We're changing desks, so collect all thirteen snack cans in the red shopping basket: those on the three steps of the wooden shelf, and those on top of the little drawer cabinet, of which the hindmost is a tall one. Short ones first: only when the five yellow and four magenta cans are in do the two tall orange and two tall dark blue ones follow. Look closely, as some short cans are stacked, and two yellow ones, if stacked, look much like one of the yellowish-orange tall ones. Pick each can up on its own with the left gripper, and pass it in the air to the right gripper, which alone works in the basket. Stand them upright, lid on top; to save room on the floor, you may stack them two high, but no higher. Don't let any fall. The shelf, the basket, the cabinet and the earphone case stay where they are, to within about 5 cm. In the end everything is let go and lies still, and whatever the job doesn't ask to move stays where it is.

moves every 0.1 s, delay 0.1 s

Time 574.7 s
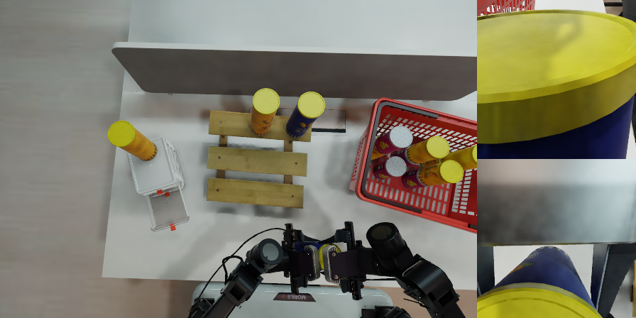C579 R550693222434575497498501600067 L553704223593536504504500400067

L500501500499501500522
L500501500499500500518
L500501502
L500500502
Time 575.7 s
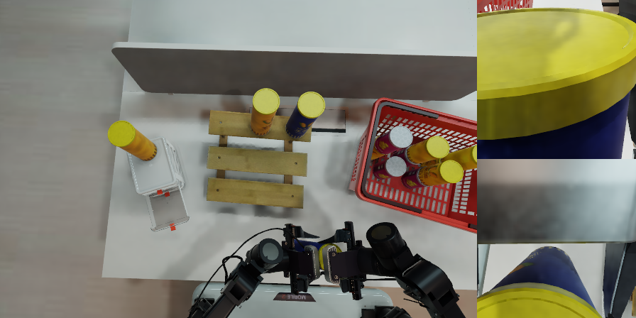C579 R550694222435576498498501600067 L553705222593536503503499400087

R520487498500504500490 L485495499
R528481496501507500490 L479492498
R541473494504514499490 L473489498500501500500
R549469494506520497490 L470486499500500500500
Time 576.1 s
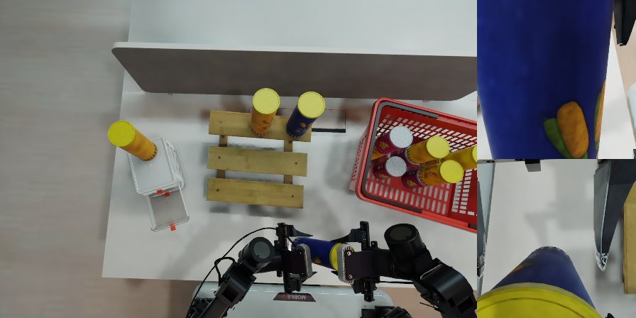C579 R560687223434575506508499600067 L546702224593536505506499400087

R557466499509527497490 L469485506501496499500
R560464504511530498490 L469486513500492498500
R561464512513531498490 L470487526501486498500
R560464517514531498490 L472485536501482497500
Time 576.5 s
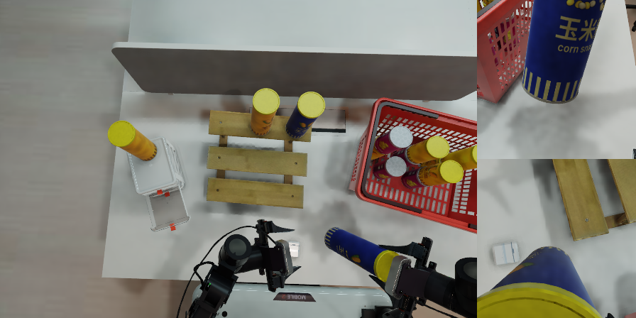C579 R579673223442573536538486591067 L535698229593535515516500401087

R561469523514531497490 L475486546502479497500
R562472525513531496490 L478486553503478497500
R564479527510531494490 L480488556503477497500
R566484530507532493490 L481488557503477496500
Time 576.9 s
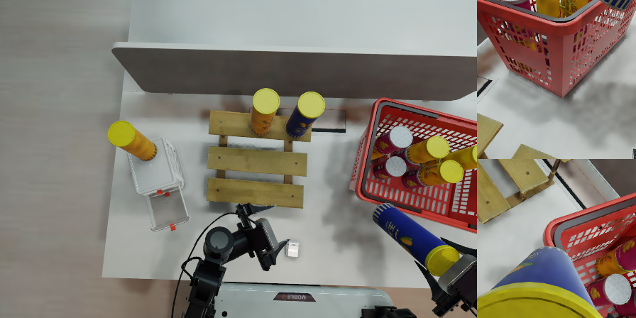C579 R602661230465565567569470566067 L526694247586532540542502409087

R568496532502531493490 L482488558504476495500
R569504532499531494490 L483488559505477494500
R568514531494530497490 L483487559506477494500
R568521530492530499490 L483486559507477493500
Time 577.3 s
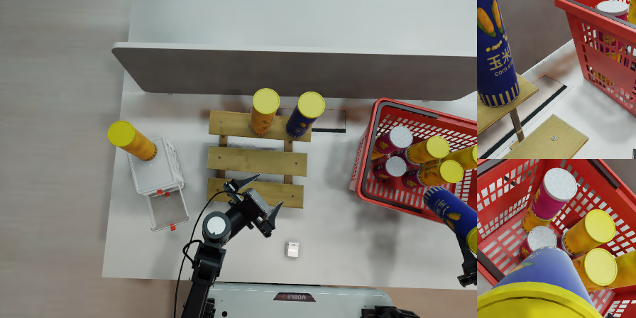C579 R627661242497567574587465535067 L519692269572526565566503425087

R563529526490528502490 L484486558508477492500
R558532523490527503490 L484487558508477492500
R552536521491525505490 L485488552508480492500
R549539520491524506490 L487488546508482493500
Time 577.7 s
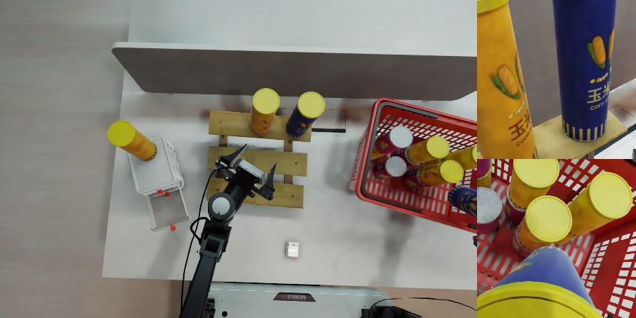C579 R649674251516578561596473509067 L514690292552516584585502447087

R548545521491524508490 L493490536507487495500
R548551523491525510490 L497492529506491496500
R546554525493525510490 L500494519504496497500
R543555526495524510490 L502495511502498498500
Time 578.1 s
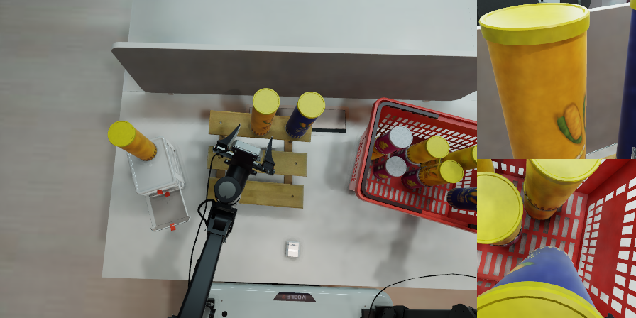C579 R666693260520587544598487483067 L511690305539508592592500461087

R538550525498522508490 L502494505
R534547525499520507490 L501494502
R526537519500516505490 L501495500
R520530514500512503490 L501495500
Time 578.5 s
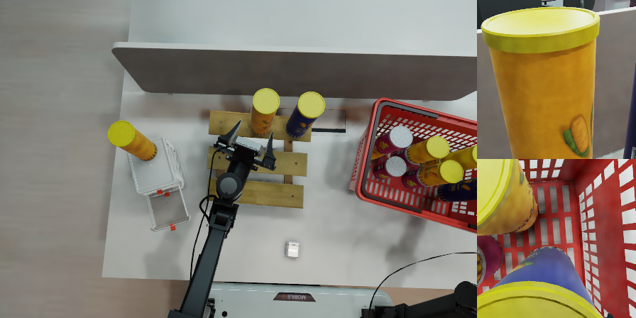C579 R680716271518592534590499457067 L512690307538507592592500462087

R512517507501507501490 L501496500
R507510503501504499490 L501497500
R504503500 L500498500
R503498499
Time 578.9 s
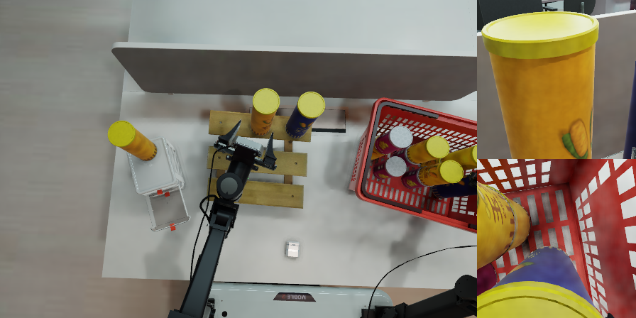C579 R683723273517593534587501451067 L512689307538506592592500462087

R503494499
R502495498
R502495497
R502495498
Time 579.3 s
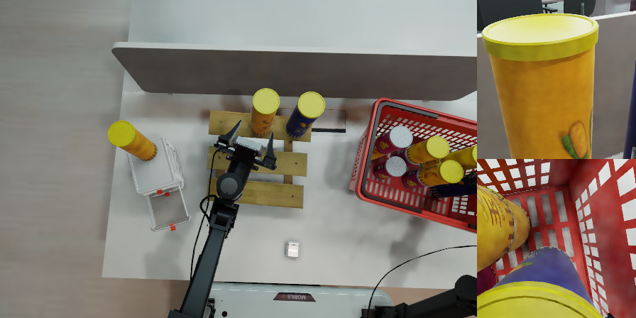C579 R683723273517592534587501451067 L512689307538506592592500462087

R503495498
R502497498
R501498499
hold
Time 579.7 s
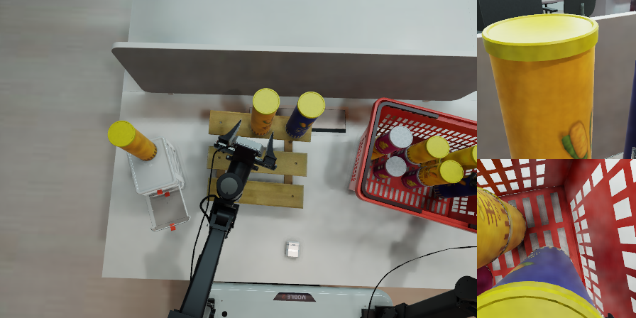C579 R683722272519592534587500451067 L512689307538506592593500462087

hold
hold
R500502500 L502500504
R500504500 L503501509
R500507500 L508505519
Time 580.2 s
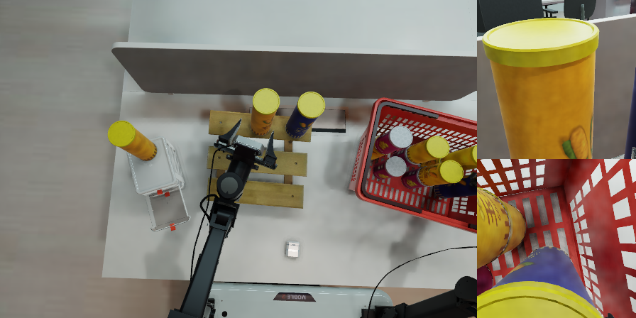C579 R683722272519592534587500451067 L512688309538505592593500462087

R500509500 L512509527
R501508501 L513511530
R501506501 L512511530
R501503501 L509509522
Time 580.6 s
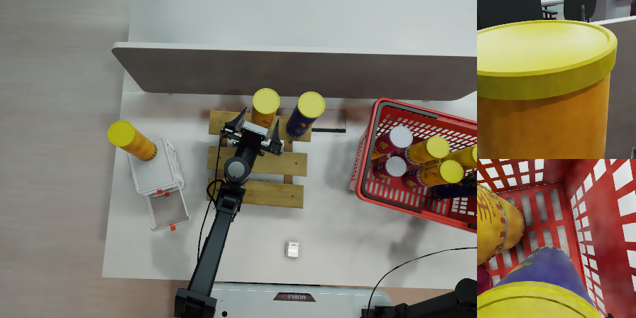C579 R683725272519592534587500451067 L517690320538505592593500462087

L506508514
L503505506
L501503502
L500504500
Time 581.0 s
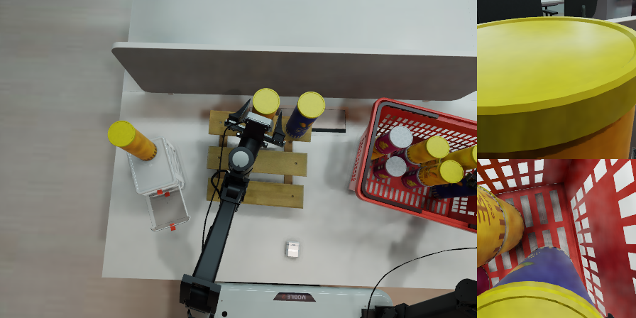C579 R683725272519592534587500451067 L519692323538505592593500462087

L500504500
L500504500
L500504500
L500504500
L500503500
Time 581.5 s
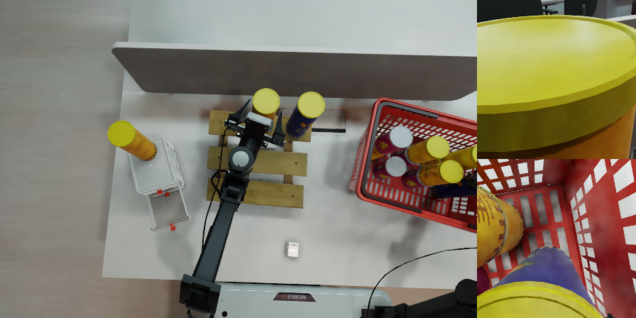C579 R683725272520592534587500451067 L519692323538505592593500462087

L500502500
hold
R500500500500500500522 L500501500500500500460
R500500500500500500522 L500501500500500500460
R500500500500500500518 L500501500500500500460
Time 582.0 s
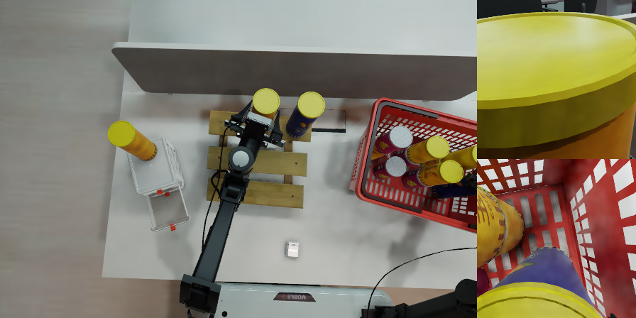C579 R683725272520592534587500451077 L519692323538506592593500462070

R499502499 L500501500500500500460
R499503499 L500500500500500500460
R499502499 L500501501500500500460
R500502499
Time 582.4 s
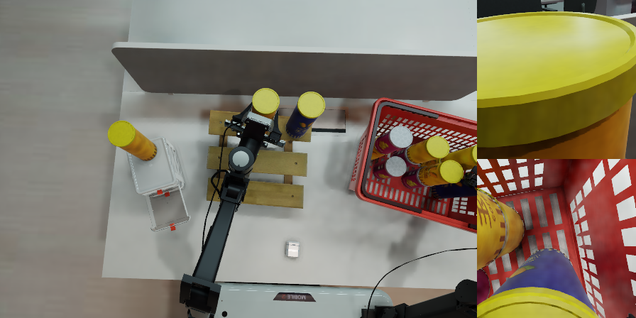C579 R683725272520592535587500451087 L519692323538506592592500462067

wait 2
R499496499 L500496499
R498490498 L500492498
R494480492499497500500 L501488492500502500490
R491476486498495500500 L501484486500504500490
R482470475498489500500 L504481473500508500490
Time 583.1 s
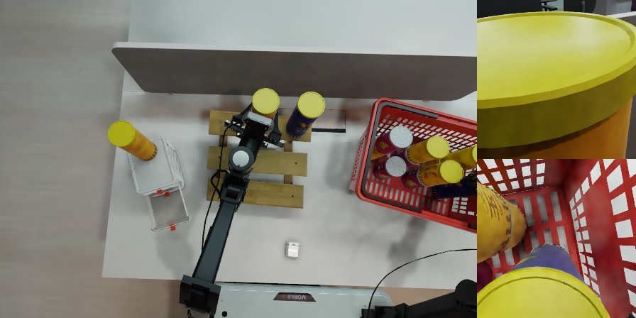C579 R682719271520592534588499452087 L519692323538507592592500462067

R474465468499485499500 L507479462502511500490
R458463464500477499500 L511477448503516500490
R446467464499471500500 L513477438503519499490
R435475468499466501500 L515481432503521500490
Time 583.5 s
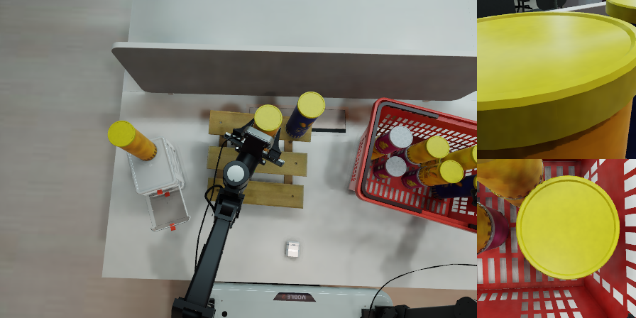C579 R671705259514592537595497470087 L520690308551511585586498449067

R430481472500463501500 L515484430503522500490
R428486474501462501500 L515490429503522501490
R428488475502462502500 L515493428503522501490
R429491476503463503500 L516496429503522502490
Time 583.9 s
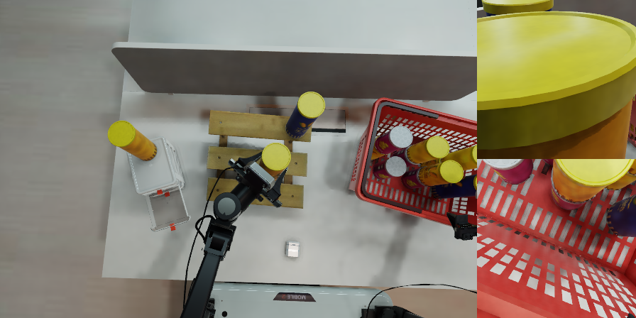C579 R642696247494591541598498521087 L525688278573512567568497427067

R430492477504463503500 L516497429503523502490
R431493478505463504500 L516500429503523503490
R431494478506464505500 L516503429502523504490
R432495478505464506500 L517507431502523506490
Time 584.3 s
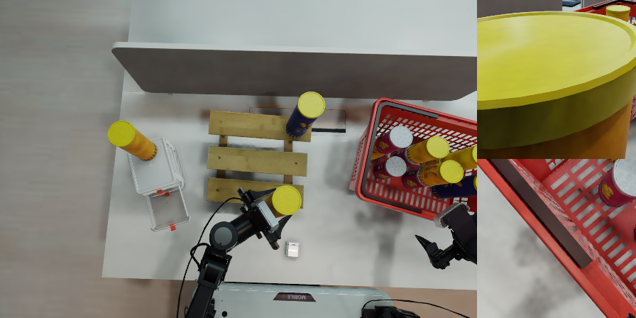C579 R619694239475589539582498557087 L530690255587514548549498413067

R432494478505464507500 L518510432502523508490
R432495477504464508500 L519513442501522509490
R432495476503464509500 L520514451500520510490
R430494478501465510500 L524516465498517512490
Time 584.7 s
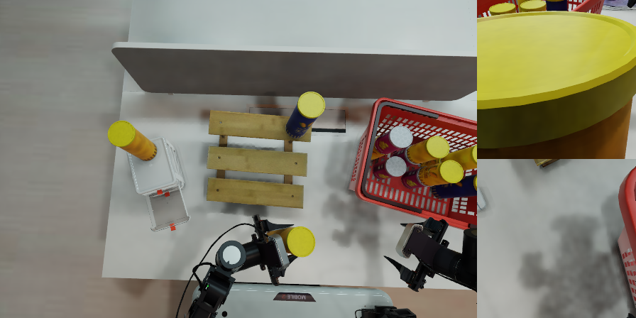C579 R590691230451583525543498590087 L538697230594527520521500402067

R428494481500465511500 L528515475498515513490
R430497485500470510500 L527516487498511511490
R434499487500476509500 L525514491499508508490
R445503492500485506500 L519506496501504504490
